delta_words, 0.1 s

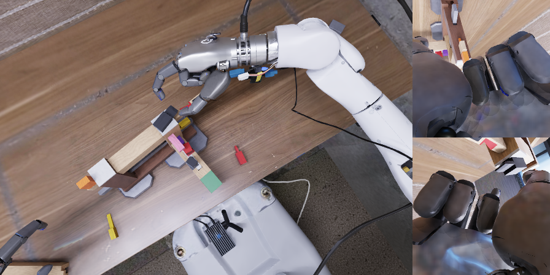R -66 507 178, -55 51 -67, 77 -1 -64, 42, tips -25 -137 238, -22 -185 237, -4 -138 138, 19 -142 130, 32 -145 124. L -307 520 -99, 32 90 30, -5 -30 95, 69, tips -57 129 232, -56 208 231, -18 138 131, 4 142 127, 22 144 123. Camera 768, 0 98 21, 100 0 0

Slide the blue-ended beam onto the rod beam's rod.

R right 1 up 1 away 2 tipaway 0 open 3t500499500i500501500 L left 26 down 41 near 44 tipnear 2 ccw 4 tipleft 11 open 3t500500500i500499500l500500500
